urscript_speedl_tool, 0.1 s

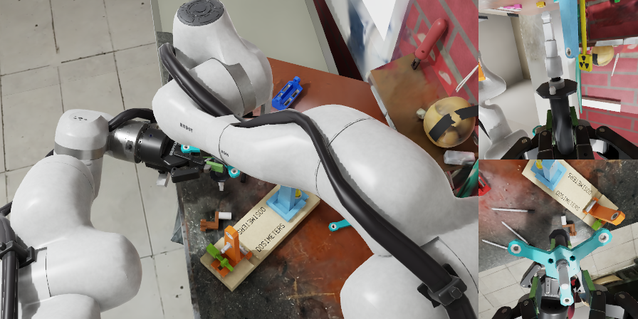R -58 915 592, -1 100 0, -2 0 -100, 57. L -40 988 587, 96 -1 -27, 27 1 96, 23. Camera 1208, 0 86 51, 100 0 0

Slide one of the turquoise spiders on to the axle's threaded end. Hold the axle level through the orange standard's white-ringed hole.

speedl(in_tool([0.021, 0.010, -0.133, 0.01, -0.01, -0.04]), a=5) # right
rq_move(90) # right
speedl(in_tool([0.000, 0.000, 0.000, 0.00, 0.00, 0.00]), a=5) # left
rq_move(254) # left
